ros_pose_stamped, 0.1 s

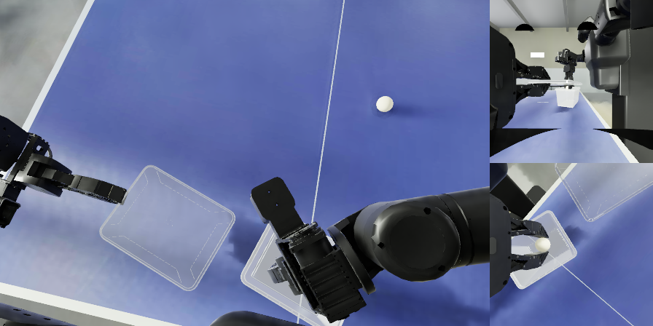R 205 -29 128, 6 4 -100, 66 -75 1, 39. L 246 308 179, -4 -100 0, -1 0 -100, 9. Camera 148 47 752, 34 8 -94, 22 -98 0
right_pose: {position: {x: 0.2053, y: -0.0287, z: 0.1281}, orientation: {x: -0.935, y: -0.353, z: -0.034, w: 0.010}}
right_gripper: {position: 0.0387}
left_pose: {position: {x: 0.2460, y: 0.3075, z: 0.1788}, orientation: {x: -0.011, y: -0.709, z: 0.705, w: 0.017}}
left_gripper: {position: 0.0089}

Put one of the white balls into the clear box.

right_pose: {position: {x: 0.2022, y: -0.0288, z: 0.0995}, orientation: {x: -0.936, y: -0.350, z: -0.025, w: 0.010}}
right_gripper: {position: 0.0320}
left_pose: {position: {x: 0.2462, y: 0.3075, z: 0.1788}, orientation: {x: -0.011, y: -0.709, z: 0.705, w: 0.017}}
left_gripper: {position: 0.0000}
